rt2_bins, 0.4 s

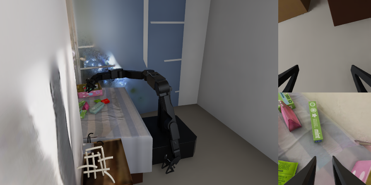R 797 -222 116, 57 49 -67, 71 -69 10, 29. L 156 455 -492, 79 20 -58, 0 -95 -32, 99. Base. Camera 714 1614 796, -24 -90 -37, -97 26 0

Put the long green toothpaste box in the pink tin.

0 128 128 128 128 128 128 178 128 128 128 128 128 128 2 130 143 128
